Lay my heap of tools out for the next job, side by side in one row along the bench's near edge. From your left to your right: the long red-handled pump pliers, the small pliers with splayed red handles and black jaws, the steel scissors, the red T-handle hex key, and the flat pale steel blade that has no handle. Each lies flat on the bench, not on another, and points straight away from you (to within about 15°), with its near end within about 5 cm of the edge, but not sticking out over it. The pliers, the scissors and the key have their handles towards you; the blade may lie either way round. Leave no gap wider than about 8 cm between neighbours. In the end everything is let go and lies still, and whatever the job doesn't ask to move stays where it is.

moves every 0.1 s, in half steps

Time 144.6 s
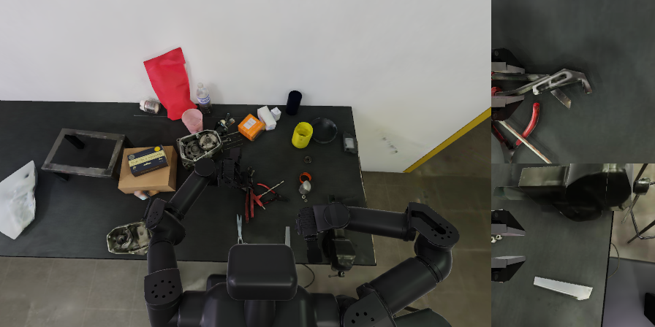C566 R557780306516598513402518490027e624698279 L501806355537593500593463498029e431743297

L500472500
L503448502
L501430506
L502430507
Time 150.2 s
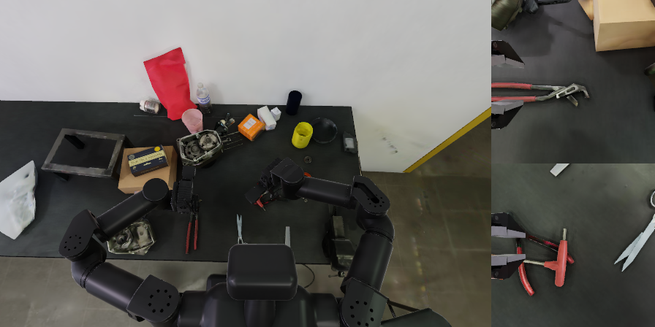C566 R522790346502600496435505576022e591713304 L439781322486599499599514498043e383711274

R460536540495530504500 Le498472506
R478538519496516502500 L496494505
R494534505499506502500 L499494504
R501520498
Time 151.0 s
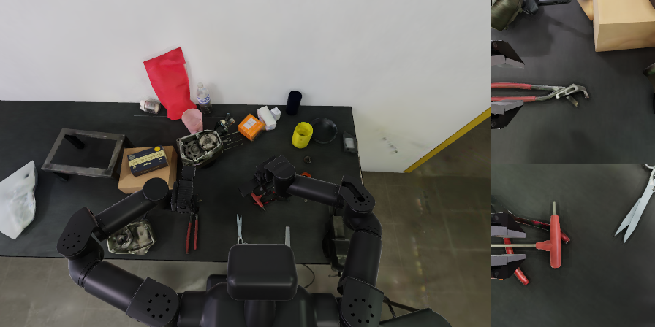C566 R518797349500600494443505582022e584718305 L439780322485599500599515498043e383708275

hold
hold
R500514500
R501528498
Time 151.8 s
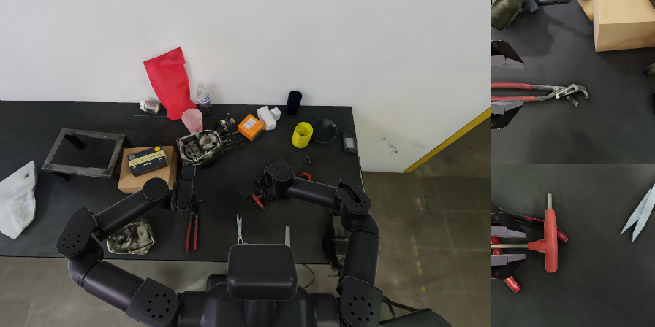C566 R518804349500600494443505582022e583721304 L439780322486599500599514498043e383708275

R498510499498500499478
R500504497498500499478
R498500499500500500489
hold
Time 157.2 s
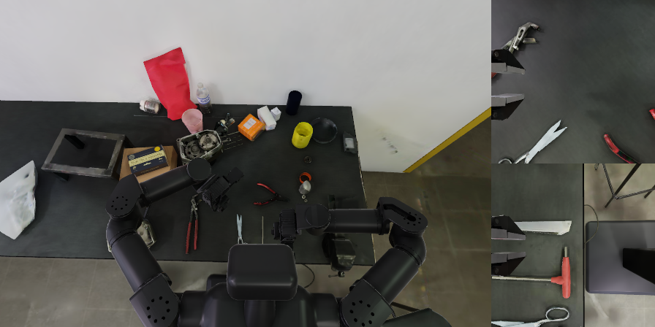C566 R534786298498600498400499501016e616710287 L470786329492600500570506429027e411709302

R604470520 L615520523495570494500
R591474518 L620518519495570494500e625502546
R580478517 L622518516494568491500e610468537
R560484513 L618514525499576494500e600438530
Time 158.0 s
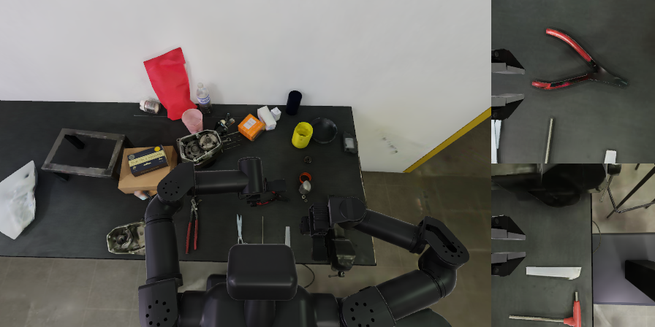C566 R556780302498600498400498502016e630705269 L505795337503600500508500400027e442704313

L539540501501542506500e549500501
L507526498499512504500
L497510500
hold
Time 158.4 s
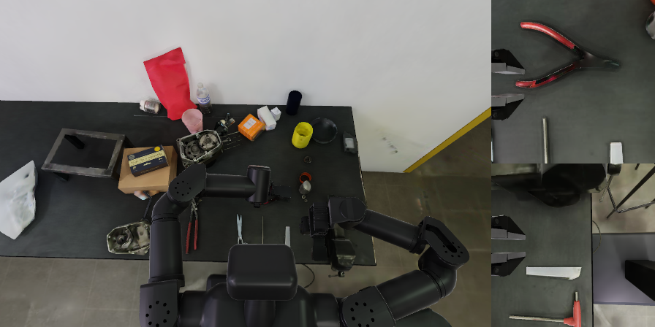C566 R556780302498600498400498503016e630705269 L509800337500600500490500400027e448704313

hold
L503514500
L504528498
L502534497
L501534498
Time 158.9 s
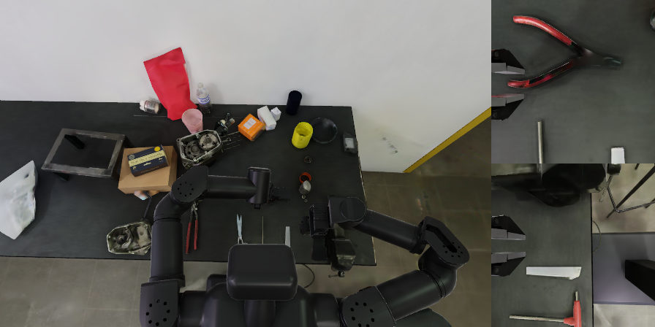C566 R556780302498600498400498503016e630705269 L510805337500600500490500401027e449707313

L500528500
L498520499e498528496
L500510500500500500473e495522496
L502506494498498499473
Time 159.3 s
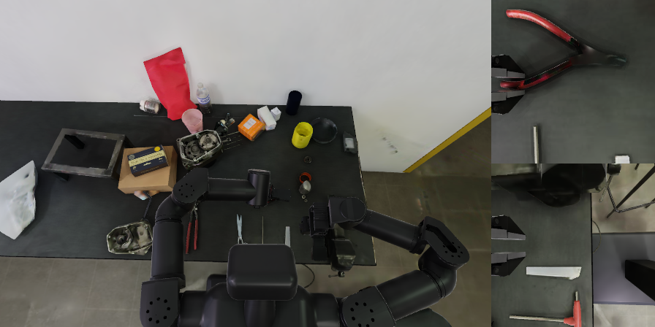C566 R556780302498600498400498503016e630705268 L510808337500600500490500401014e449711312

L501500498500500500484
L500500500500500500490
L500500500500500500490
L501500498500500500490
L500488500
L500476500
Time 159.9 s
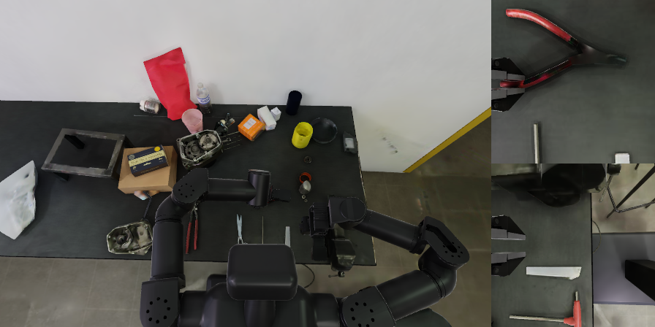C566 R556780302498600498400498503016e630705268 L510808336500600500490499401011e449711312

L502458504
L502446504
L502446504
L501452506
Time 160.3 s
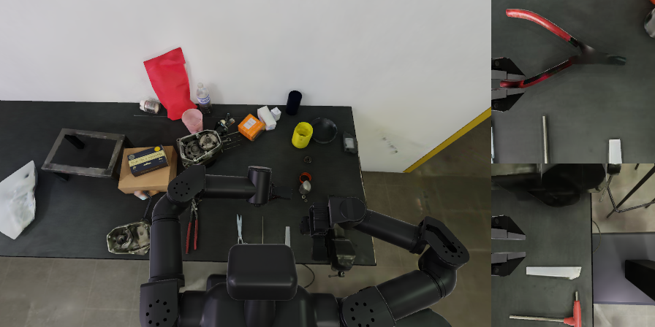C566 R556780302498600498400498503016e630705268 L510799336500600499490499401011e448706313

L501472506
L502488504
hold
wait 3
L493498492500490500490
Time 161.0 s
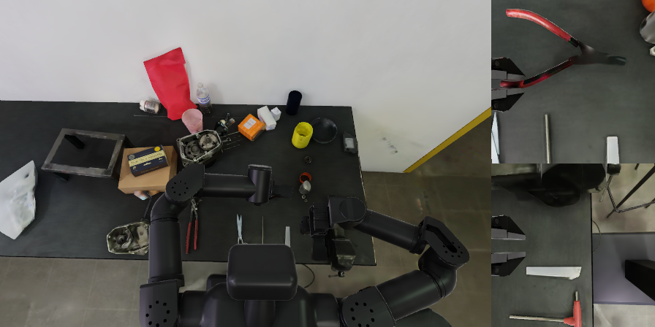C566 R556780302498600498400498503016e630705268 L509796336500600500491500400011e447705313

L486498482500480500490
L479500464498468499490
L476502452498460499490
L471504439495450496490e464554488
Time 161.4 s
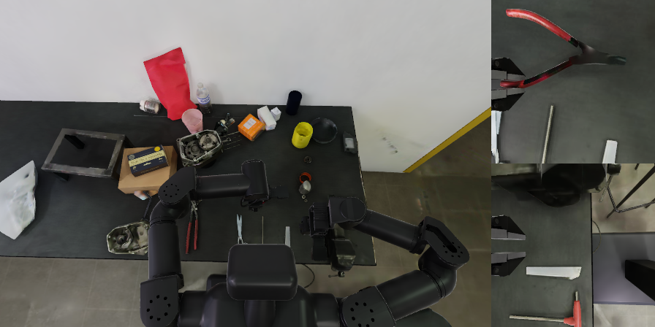C566 R556780302498600498400498503016e630705268 L505795329499600501514501401011e442713312

L462502437497440498490
L447498431500424500490e410488488
L434494421499410502490e381480479
L413494416498400506490e362488465
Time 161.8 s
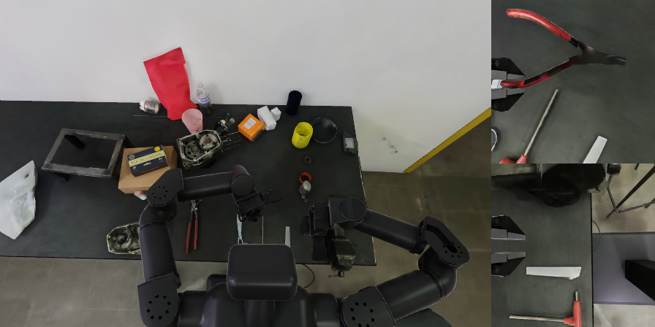C566 R556780302498600498400498503016e630705268 L502795318505600501548499412011e430714309

L401496412496398512490e355502450
L405504410494414511490e371514439
L433504415496432502490
L447502423497436498490
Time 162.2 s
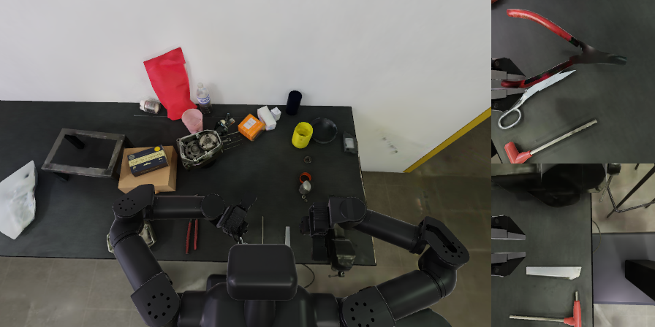C566 R556780302498600498400498503016e630705268 L488794305500600502587501451011e408716300

L450502423496438499490
L455510429497442500490e439516442
L460516433497448498490e452514447
L465534444496460499490
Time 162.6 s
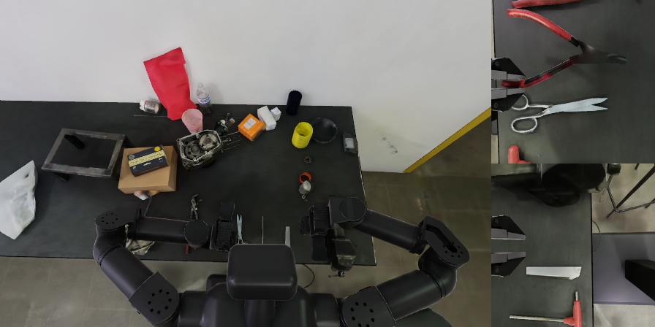C566 R556780302498600498400498503016e630705268 L478796291500600502600500496011e395720287

L473550453497468500490
L485554469497482500490
L494550478494494501490
L496536495e508504509
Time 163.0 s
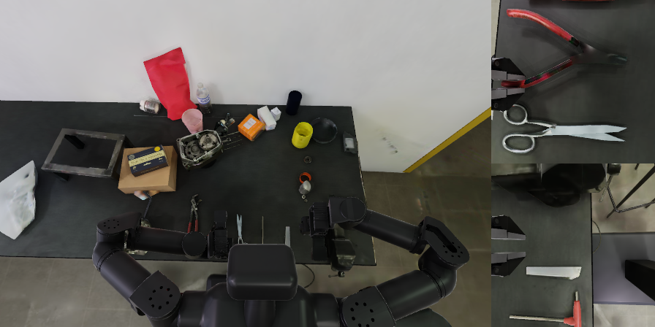C566 R556780302498600498400498503016e630705268 L476805287500600500600500507010e393725282

L499526494e509498512
L498514499500500500514
L499506502500500500514
L499502502500500500511
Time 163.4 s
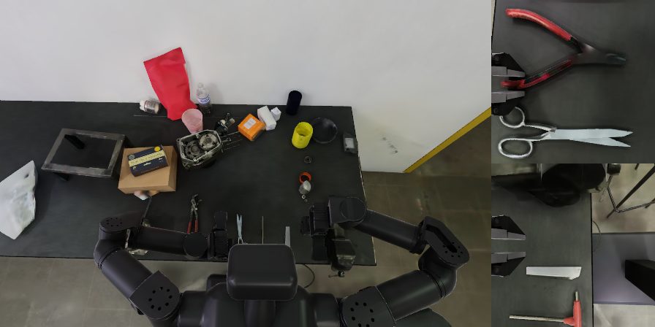C566 R556780302498600498400498503016e630705268 L476808286501600500600499507021e394725284

hold
hold
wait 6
L500486500
L500472500
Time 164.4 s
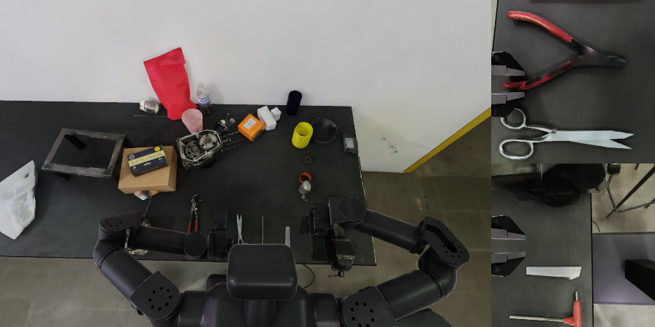C566 R556780302498600498400498503016e630705268 L475807286500600499600500508022e393724284

L503454502
L502444504
L504430505503500500540
L504420505503500500540e493456510
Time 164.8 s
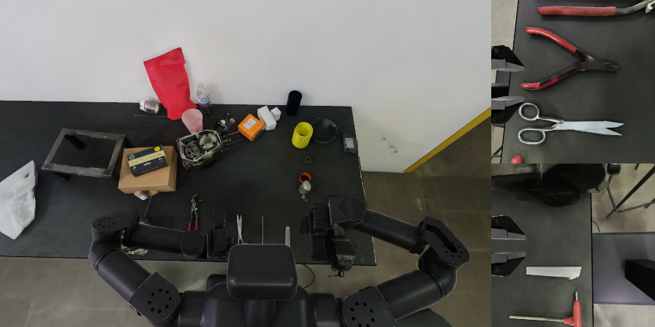C566 R556780302498600498400498503016e630705268 L475795285500600499600501508043e392719284

L504422505504500498540e494454511
L500430510506500499540
L502444507503500500540
L502454507503500500529
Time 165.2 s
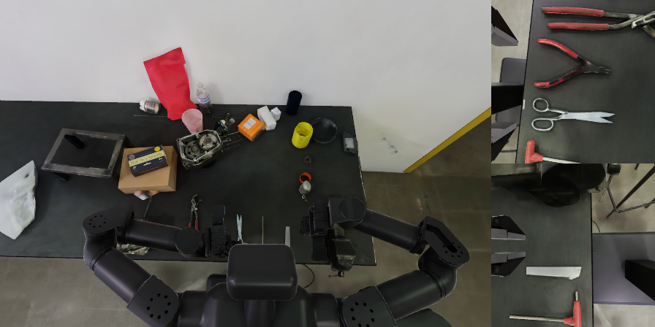C566 R556780302498600498400498503016e630705268 L475783286500600499600500508092e391713285

L502474504503502500515
L502490504501500498505e501482506
Le501486506
hold
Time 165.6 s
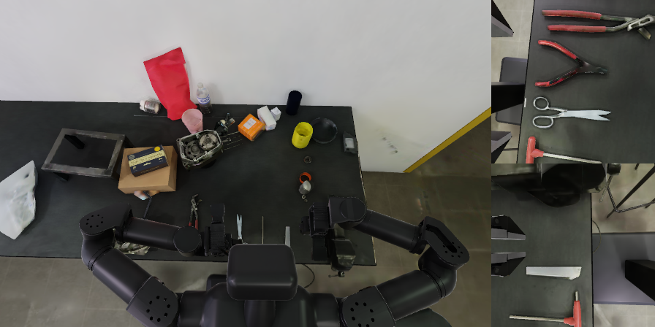C566 R556780302498600498400498503016e630705268 L475780287500600500600500508106e391710285

hold
hold
hold
hold
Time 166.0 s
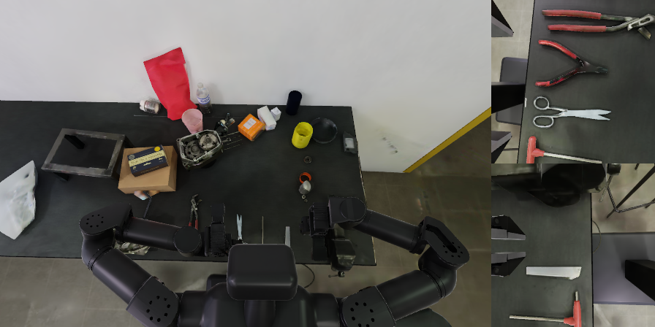C566 R556780302498600498400498503016e630705268 L476780286500600500600500508106e391710285

hold
hold
hold
hold
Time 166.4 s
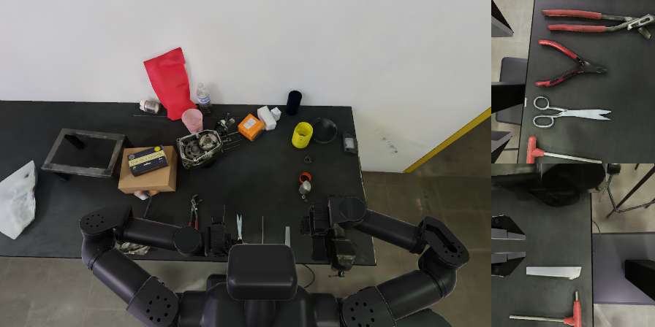C566 R556780302498600498400498503016e630705268 L476780286500600500600500508106e391710286

hold
hold
hold
hold
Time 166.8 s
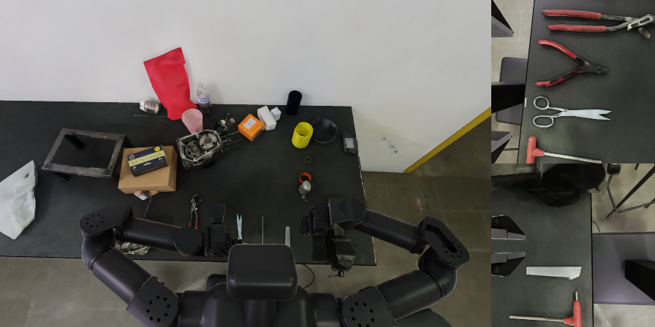C566 R556780302498600498400498503016e630705268 L476780286500600500600500508106e391710286

hold
hold
hold
hold
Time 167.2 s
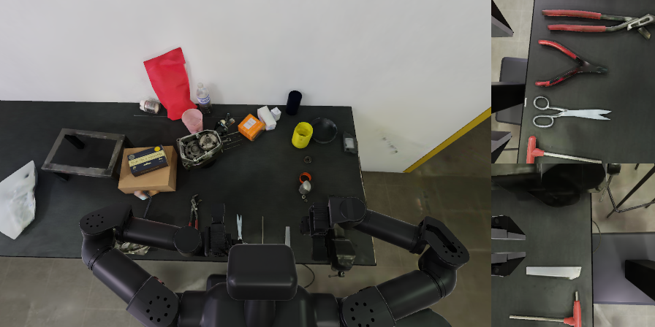C566 R556780302498600498400498503016e630705268 L476780286500600500600500508106e391710286

done
